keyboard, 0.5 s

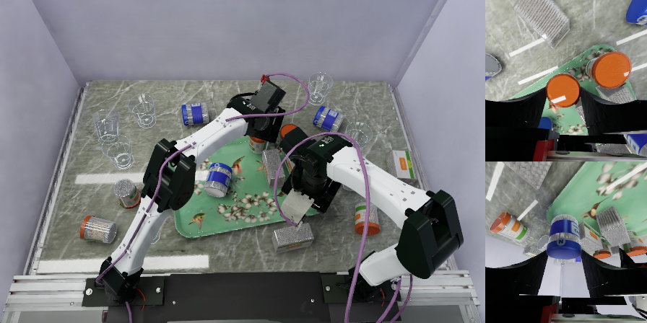R 212 835 434, 9 99 12, -84 1 54, 70. L 70 875 629, 19 80 57, 94 1 -33, 67. Camera 962, 2 86 51, 100 -2 0

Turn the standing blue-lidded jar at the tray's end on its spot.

R> x41 L> d4 s2 x41
